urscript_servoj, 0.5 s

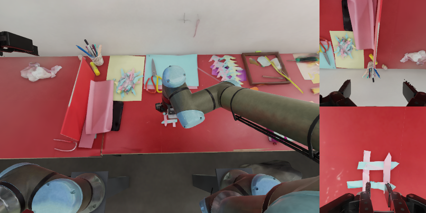R joints 112 -81 129 -138 -91 18, 348 -42 39, 0 0 -100, -7 100 0, 27. L joints 72 -127 111 -103 -82 -16, 371 377 438, 49 0 -87, 0 100 0, 87. Camera 70 14 758, 39 -1 -92, -2 -100 1
servoj([1.9490, -1.4199, 2.2530, -2.4093, -1.5826, 0.3192]) # right
rq_move(178) # right
servoj([1.2514, -2.2182, 1.9398, -1.7950, -1.4300, -0.2715]) # left
rq_move(1) # left

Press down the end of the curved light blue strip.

servoj([1.9574, -1.3884, 2.2583, -2.4465, -1.5827, 0.3276]) # right
rq_move(179) # right
